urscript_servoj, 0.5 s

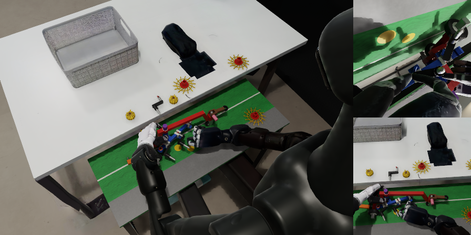R joints -28 -3 38 48 -127 7 -57, 418 66 -65, 70 54 -47, -28 81 51, 0, tips 0 96 164, -1 121 179, -14 93 121, -32 100 124, -51 106 119. L joints -21 18 -6 7 36 11 -39, 464 139 -29, -2 -71 -70, 100 -3 0, 20, tips -3 102 162, -4 147 168, 12 111 112, 28 109 113, 48 110 110. Camera -14 345 882, 48 -26 -84, -47 -88 0
servoj([-0.4825, -0.0530, 0.6715, 0.8322, -2.2223, 0.1262, -0.9905]) # right
rq_move(255) # right
set_thumb([0.000, 0.096, 0.164]) # right
set_index([-0.001, 0.121, 0.179]) # right
set_middle([-0.014, 0.093, 0.121]) # right
set_ring([-0.032, 0.100, 0.124]) # right
set_little([-0.051, 0.106, 0.119]) # right
servoj([-0.3588, 0.3131, -0.1073, 0.1252, 0.6208, 0.1859, -0.6773]) # left
rq_move(202) # left
set_thumb([-0.003, 0.102, 0.162]) # left
set_index([-0.004, 0.147, 0.168]) # left
set_middle([0.012, 0.111, 0.112]) # left
set_ring([0.028, 0.109, 0.113]) # left
set_little([0.048, 0.110, 0.110]) # left

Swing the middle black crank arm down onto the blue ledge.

servoj([-0.5095, -0.0309, 0.6657, 0.8872, -2.2182, 0.1411, -1.0086]) # right
set_thumb([0.000, 0.096, 0.163]) # right
rq_move(255) # left
set_thumb([-0.004, 0.101, 0.162]) # left
set_index([-0.004, 0.146, 0.168]) # left
